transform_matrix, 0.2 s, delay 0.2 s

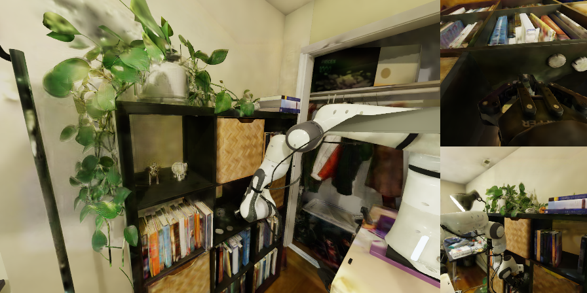R 663 46 -669, 49 -6 -87, 13 99 0, 22. Camera 66 683 -46, 77 -61 -19, -61 -79 2
matrix: -0.863 0.130 0.488 0.663 0.113 0.991 -0.065 0.046 -0.492 -0.001 -0.871 -0.669; gripper: 0.022

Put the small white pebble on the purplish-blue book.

matrix: -0.887 0.198 0.417 0.583 0.162 0.979 -0.121 0.036 -0.433 -0.040 -0.901 -0.609; gripper: 0.000
